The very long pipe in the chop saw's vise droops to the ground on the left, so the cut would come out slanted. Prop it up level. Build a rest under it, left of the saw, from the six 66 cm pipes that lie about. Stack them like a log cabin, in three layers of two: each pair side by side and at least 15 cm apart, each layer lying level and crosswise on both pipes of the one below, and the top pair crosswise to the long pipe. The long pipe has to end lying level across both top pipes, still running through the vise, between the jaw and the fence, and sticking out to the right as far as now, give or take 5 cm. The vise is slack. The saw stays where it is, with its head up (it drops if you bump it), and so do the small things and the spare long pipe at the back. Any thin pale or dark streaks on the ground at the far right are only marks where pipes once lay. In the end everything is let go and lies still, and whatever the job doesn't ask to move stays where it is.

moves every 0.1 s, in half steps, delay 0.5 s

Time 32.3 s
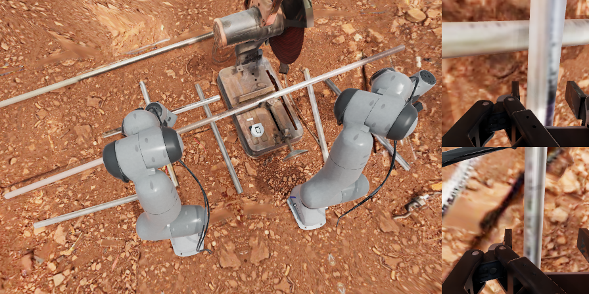C573 R695793382500600500417500445068e608667327 L416808388486592536467461586050e442667295

hold
hold
hold
L502484492
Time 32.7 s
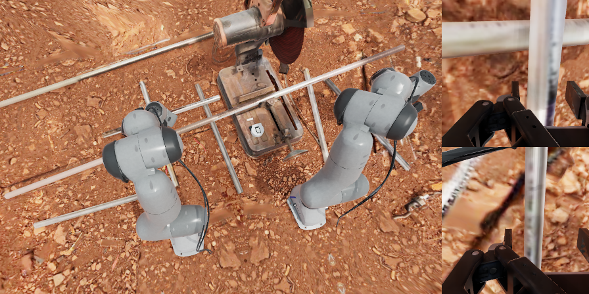C573 R695793382500600500417500445068e608668327 L416808388486592536468462586050e442667295

L505468485
L503454482
L500456484
L481452488495500499500
L470448488491502496500
L458444480488502495500
L459450473487502494500
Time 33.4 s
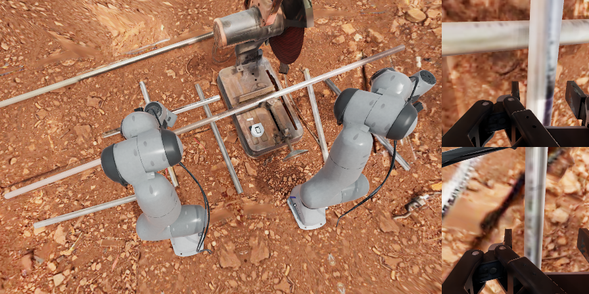C573 R695793382500600500417500445068e608668327 L417803386486592536467461586050e442664290

L463460464487502494500
L461462460490502494500
L461470453491502496500
L464474449491502496500
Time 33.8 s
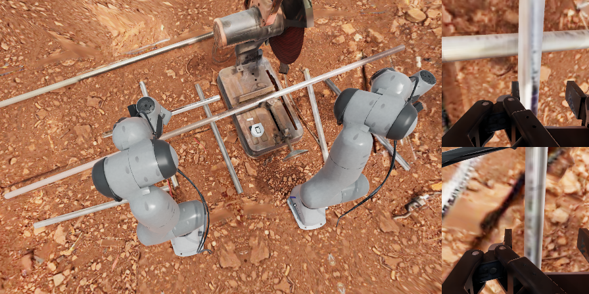C573 R695793382500600500417500445068e608668327 L410792382488594531467467588050e441659280

L464478447491502496506
L463480445491502496506
L466486441493502495508
L466488441494502497500
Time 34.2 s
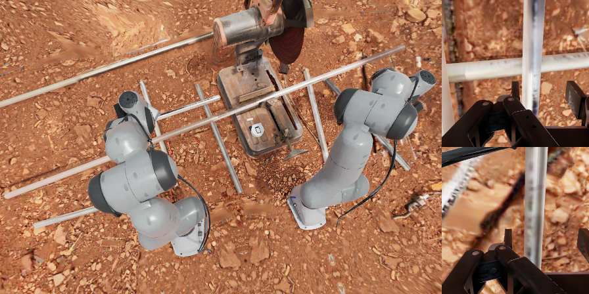C573 R695793382500600500417500445068e608668327 L402784374491597523467475591050e442656271

L466492439495502499505
L466496439495502499500
L466498439494502497505
L466500439494502497500
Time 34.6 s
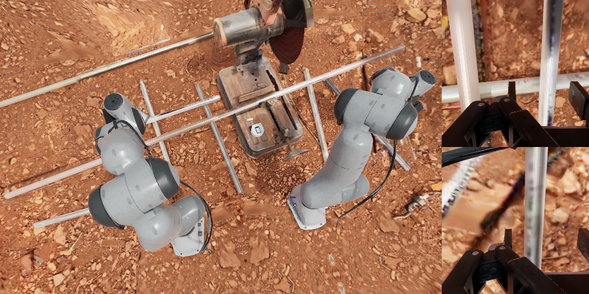C573 R695793382500600500417500445068e608668327 L394780362494598517467482593057e445654264

L469500439495502499506
L471502438
L470504437497500499500
L469504435496502498500
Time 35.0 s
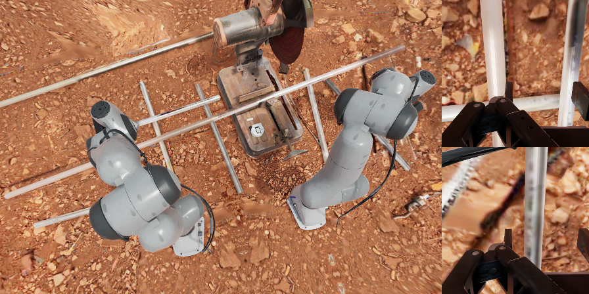C573 R695793382500600500417500445068e608668327 L387779349495599513468487594062e446653259

L468506438495502499500
L468506438
L470508437496502500500
L470508437
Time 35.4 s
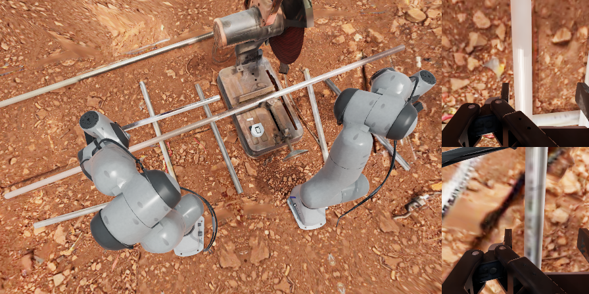C573 R695793382500600500417500445068e608668327 L380779336497599510468489594068e447652255

L468506438497502499500
L470508437497502499500
L469508435496502498500
L470510437
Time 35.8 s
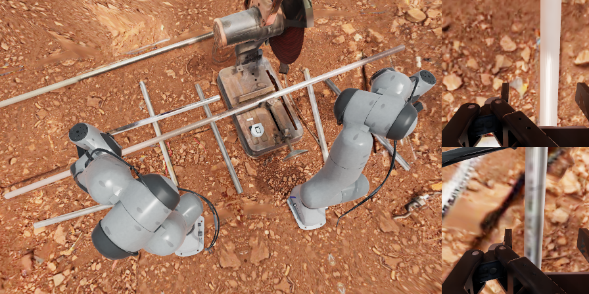C573 R695793382500600500417500445068e608668327 L374781323498600507469493595068e447652251

L471510438497502499500
L470512437
L468512438497502502500
L468514438
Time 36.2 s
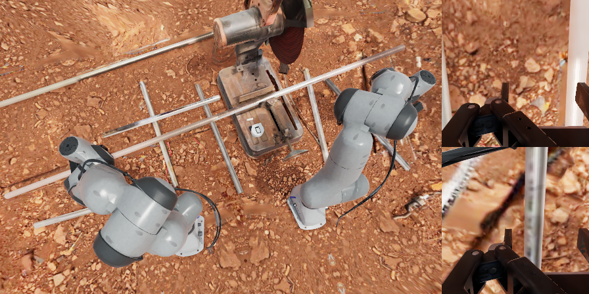C573 R695793382500600500417500445068e608668327 L367783310499600505470495595068e447652249

L469514439497502499500
L469516439
L465514437
L466516439497502499500
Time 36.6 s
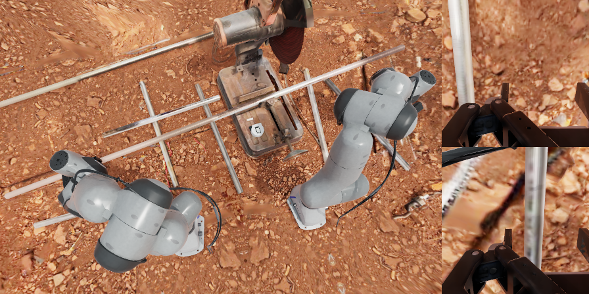C573 R695793382500600500417500445068e608668327 L361785296499600503470497595068e446652247

L481510463
L483510471
L483510471
L479512459
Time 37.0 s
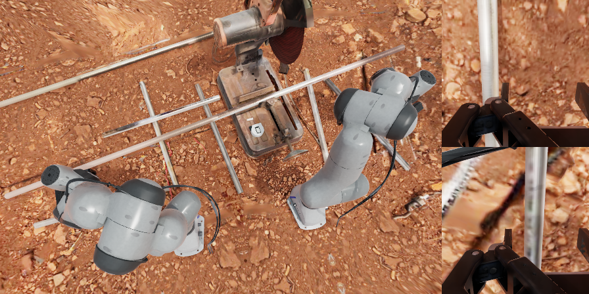C573 R695793382500600500417500445068e608668327 L355788283500600502471498596068e443652247

L486508476
L490506487498502501500
L489510485
L489510481
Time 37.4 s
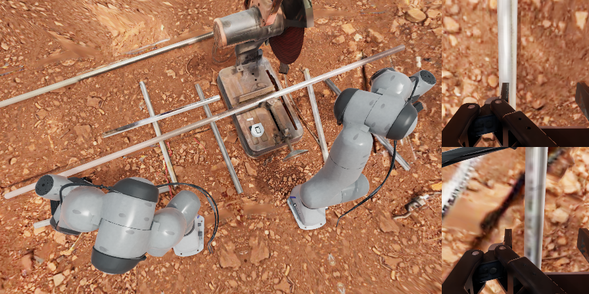C573 R695793382500600500417500445068e608668327 L352790275500600501471499596068e441652248

L491508484
L491506489
L490508487
L490508487
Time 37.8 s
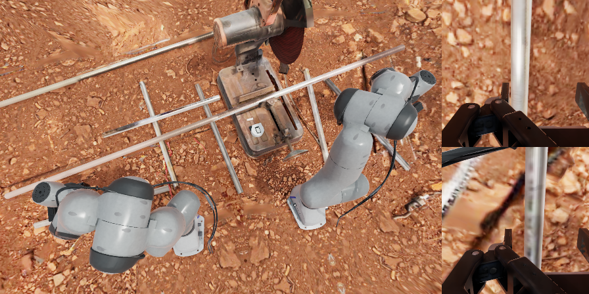C573 R695793382500600500417500445068e608668327 L350791271500600500472500596068e439653248

L491506489
L494502494
L497502499
hold
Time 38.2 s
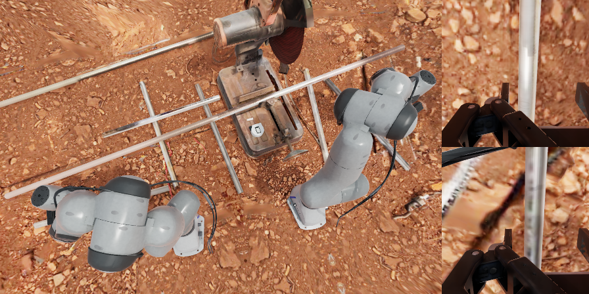C573 R695793382500600500417500445068e608668327 L348793268500600500472500596068e437653249

hold
hold
L501518502
L505534504
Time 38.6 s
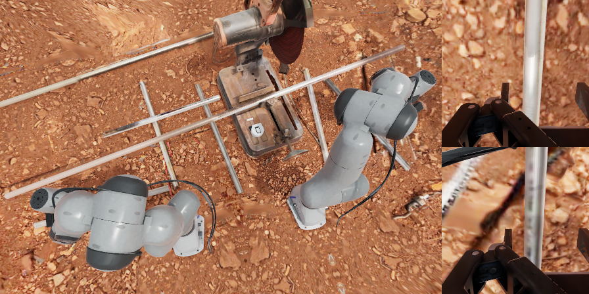C573 R695793382500600500417500445068e608668327 L347793266500600500472500596068e435653249

L507556505
L506562506
L504566502
L499562503
L498538501
L496528500
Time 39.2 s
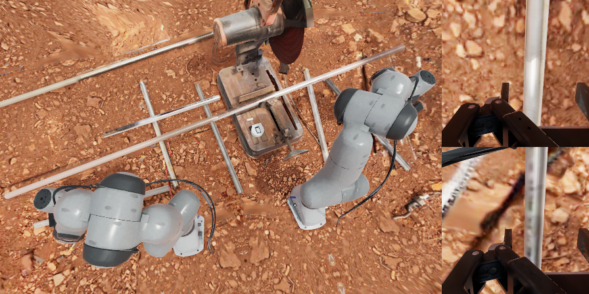C573 R695793382500600500417500445068e608668327 L349799267500600500472500596068e431655253

L497526499
L498524501e474510495
L498516504500500500486e480508486
L495504499500500500486
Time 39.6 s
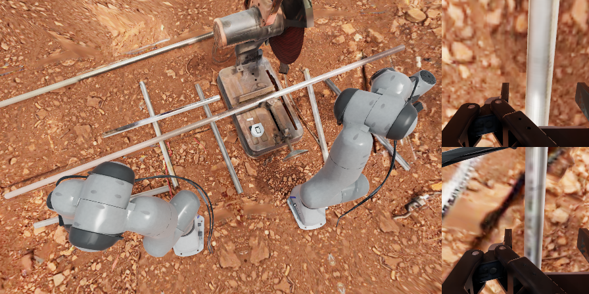C573 R695793382500600500417500445068e608668327 L349812267500600500472500596068e423658259

L499504498500500500480
L501504506500502500490
L498500501500500500460
L499500498500500500460e496500481
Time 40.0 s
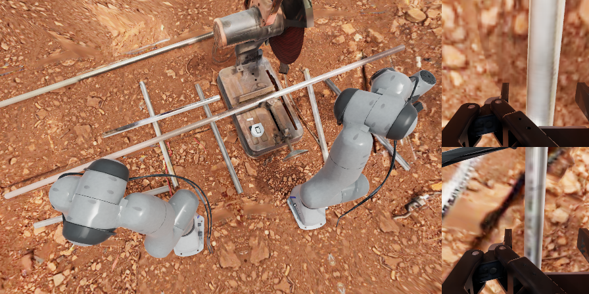C573 R695793382500600500417500445068e608668327 L349816267500600500472500596066e418660261

L499500498500500500460e497500479
L498498497500500500464
L499498503500500500472
L499498505500500500472
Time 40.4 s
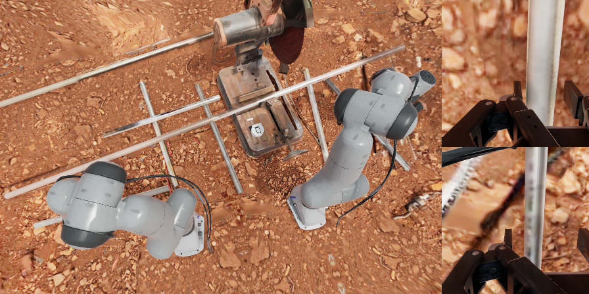C573 R695793382500600500417500445068e608668327 L349816267500600500473500596046e417660259

L499488503500500500472
L499480503
L498468501e527486479
L497460499e534482478
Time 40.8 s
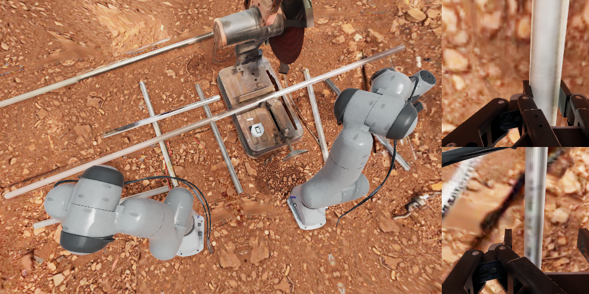C573 R695793382500600500417500445068e608668327 L349817267500600500473500596028e417660257

L497472495
L500488500
L499498505
L496496500
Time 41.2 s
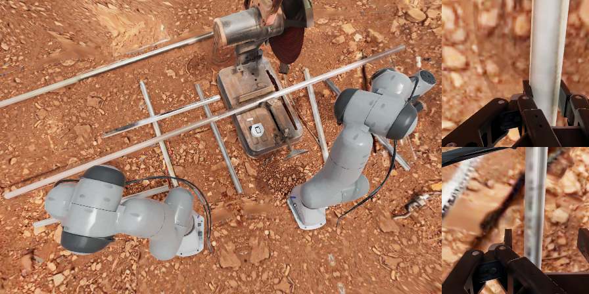C573 R695793382500600500417500445068e608668327 L349814268500600500473500596028e418660256

L493494500
L496494500
L496494500
L496494500
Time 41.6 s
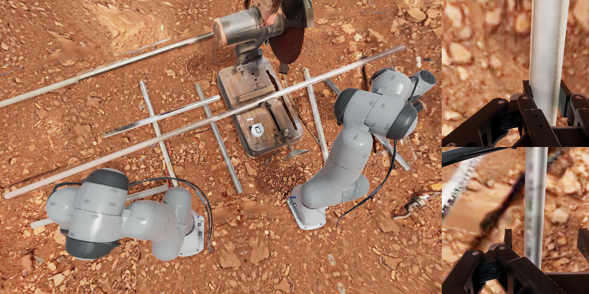C573 R695793382500600500417500445068e608668327 L350812267501600500473500596028e421658254

L501480506
L506464510498500501490
L524448521496498500490
L537444527
L547454533495498499490
L550462534
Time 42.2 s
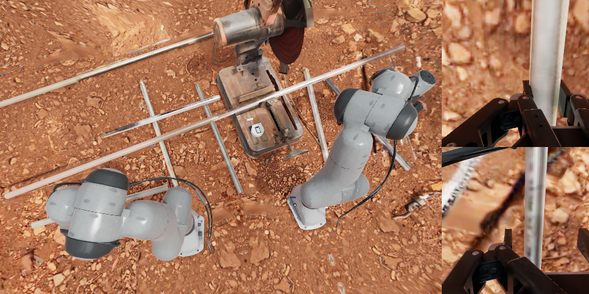C573 R695793382500600500417500445068e608668327 L349811267500600500473500596028e424657254

L551472535495498499490
L553476536495498499490
L555480535495498499490
L555482535495500499490
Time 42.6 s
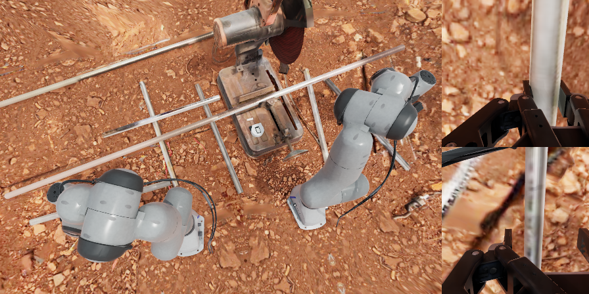C573 R695793382500600500417500445068e608668327 L356801273501600498471502596028e434654253

L555484535495498499490
L556484537495498499490
L554486538496498500490
L558488536495498499490
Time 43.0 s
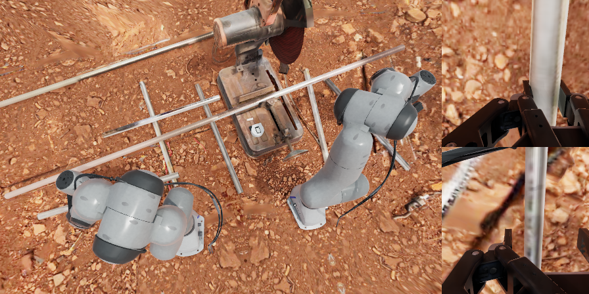C573 R695793382500600500417500445068e608668327 L367797280502600494470506595028e445652252

L558488536495498499490
L557488538495498499490
L558488536495498499490
L560492535495498499490
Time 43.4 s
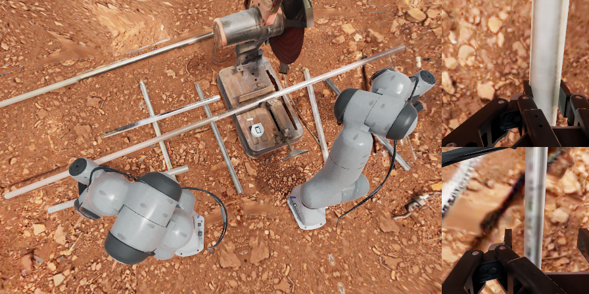C573 R695793382500600500417500445068e608668327 L379795288503599490470510595028e454652251

L559492533495498499490
L559492533495498499490
L560492532493498500490
L560494532493500500490e508502486
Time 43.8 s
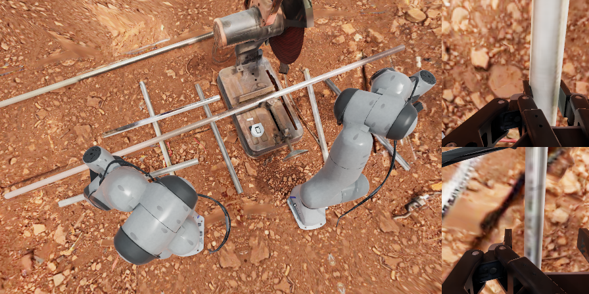C573 R695793382500600500417500445068e608668327 L392793295505599486469515594028e461652250

L564496530494500497490e502500487
L561496529494498497490
L559498530494498497490
L562500531494498497490
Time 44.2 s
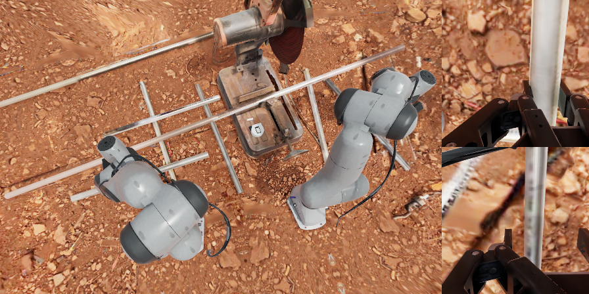C573 R695793382500600500417500445068e608668327 L404793302506598482468519593028e465652249

L564504530494498497490
L562506526492498498490
L563512528489498497490
L561516529491498496490
